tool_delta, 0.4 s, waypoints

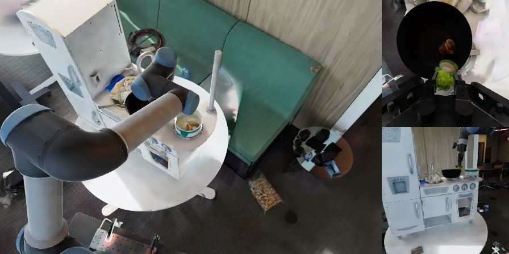R -129 952 705, -18 98 6, 72 9 69, 26. Camera 1535, 0 85 52, 100 0 0

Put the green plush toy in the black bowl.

R581452516491505544499
